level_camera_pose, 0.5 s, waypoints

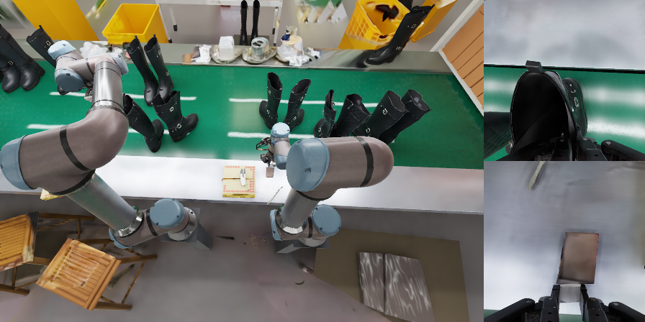R 171 997 530, 1 100 0, -100 1 3, 25. L -566 735 691, 23 97 2, -97 23 -1, 7. Camera 1007, 0 88 48, 100 -1 0
R543749382501600500400501503025 L358684423523597502403523499007

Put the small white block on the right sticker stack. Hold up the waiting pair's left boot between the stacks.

R543746383500600500400500503000 L358680423523597502403523499000
